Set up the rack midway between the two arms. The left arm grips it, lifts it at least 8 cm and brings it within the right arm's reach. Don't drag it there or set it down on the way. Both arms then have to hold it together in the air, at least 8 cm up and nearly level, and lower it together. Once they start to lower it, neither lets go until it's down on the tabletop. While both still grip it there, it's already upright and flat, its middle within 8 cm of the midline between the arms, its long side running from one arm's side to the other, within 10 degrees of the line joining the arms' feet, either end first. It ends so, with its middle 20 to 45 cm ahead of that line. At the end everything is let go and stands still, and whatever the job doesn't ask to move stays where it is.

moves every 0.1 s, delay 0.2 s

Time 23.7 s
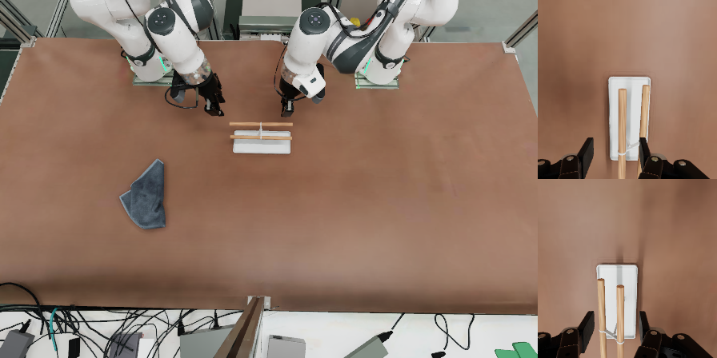C571 R457704383521598500502500600051e373590469 L510703382486599500498500400051e607594452

hold
hold
hold
hold
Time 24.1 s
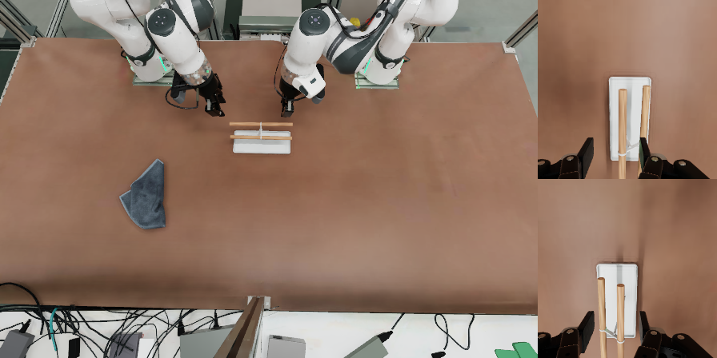C571 R457704383521598500502500600051e373590468 L510703382486599501498500400051e607594452

hold
hold
hold
hold
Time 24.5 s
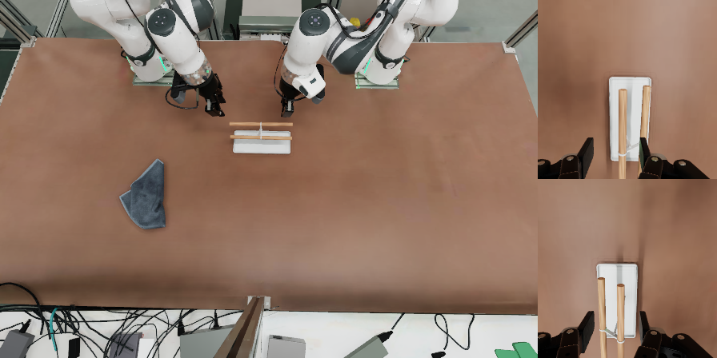C571 R457704383521598500502500600051e373590468 L510703382486599501498500400051e607594451

done
